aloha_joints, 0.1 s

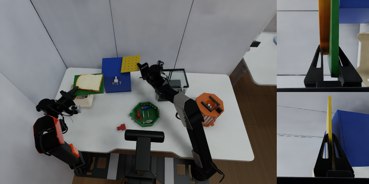R joints 36 130 -103 -21 -1 79, 510 44 219, 81 57 -13, 0 -22 -97, 5. L joints 31 90 -18 -76 -62 86, 327 355 205, 87 -50 0, 0 -1 -100, 18. Camera -150 5 933, 55 3 -84, 6 -100 0
[0.534, 1.576, -0.314, -1.321, -1.088, 1.509, 0.19, 0.636, 2.276, -1.791, -0.363, -0.026, 1.387, 0.05]

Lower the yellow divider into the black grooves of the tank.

[0.534, 1.576, -0.314, -1.321, -1.088, 1.509, 0.00, 0.611, 2.140, -1.820, -0.129, -0.020, 1.262, 0.00]
